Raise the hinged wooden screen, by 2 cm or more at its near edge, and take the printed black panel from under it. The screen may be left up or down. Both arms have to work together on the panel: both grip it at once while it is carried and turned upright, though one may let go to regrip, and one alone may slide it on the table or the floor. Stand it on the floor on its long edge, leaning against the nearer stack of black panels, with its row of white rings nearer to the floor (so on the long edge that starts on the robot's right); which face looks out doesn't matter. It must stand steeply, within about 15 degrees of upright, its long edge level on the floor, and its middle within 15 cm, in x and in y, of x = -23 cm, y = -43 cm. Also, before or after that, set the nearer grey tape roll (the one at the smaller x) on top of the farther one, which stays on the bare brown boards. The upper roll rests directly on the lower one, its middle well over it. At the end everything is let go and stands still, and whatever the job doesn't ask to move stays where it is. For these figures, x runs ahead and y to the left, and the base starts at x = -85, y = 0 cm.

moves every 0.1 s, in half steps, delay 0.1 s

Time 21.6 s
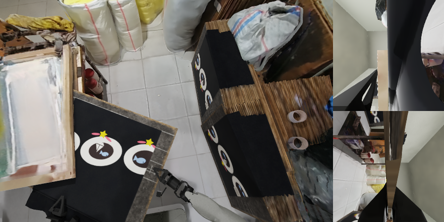C571 R481746248418501558499400501006e615744155 L365745214520499598500600501043e321680080 E500542

L501502506498500500460
L500502502498500500474
L500496502500500498495
L498496502500500500495
L498498502500500500495
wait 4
B502499495
B502497489
B503495485
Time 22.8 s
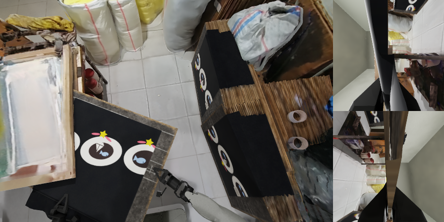C571 R481746248418501558499400501006e615744155 L365747215520501598500600499005e321682082 E500542

B504494482
L502498502 B504492480
L504496503 B504492479
L504498503 B504491479
L504498502 B504491480
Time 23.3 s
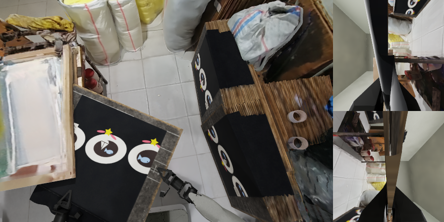C571 R487746248420501561499400501006e617744150 L370747221524501597500600499005e321681089 E500542

L504498502 B504491480
R504500502 L504498502 B504491480
R504500502 L504498502 B504491480
R504498502 L504498502 B504492480
R504498504 L504498502 B504492480
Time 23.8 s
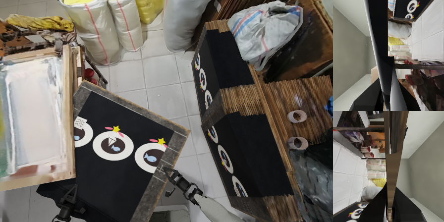C571 R496746249424501565499400501006e621744144 L378747228529501596500600499005e322681099 E500542

R504498504 L504498502 B504492480
R504498502 L504498502 B504491480
R504500502 L504498502 B504491481
R504498502 L504498502 B504491480
R504498504 L504498502 B504491480
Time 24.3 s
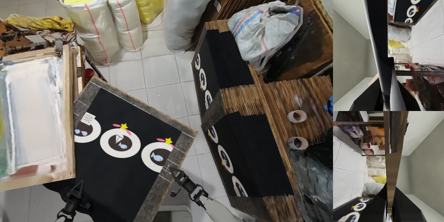C571 R504746249427501568499400501006e624744138 L385746233534501594500600499005e323681107 E500542

R502498502 B504492480
B504492480
B504492480
B504492481
B504491481
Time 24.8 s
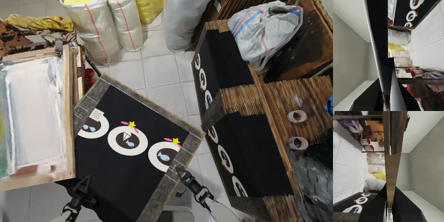C571 R513747248431501572499400501006e627744132 L393747239538501592500600499005e324681116 E500542

B504491481
B504491480
B504492480
B504492480
B504492480
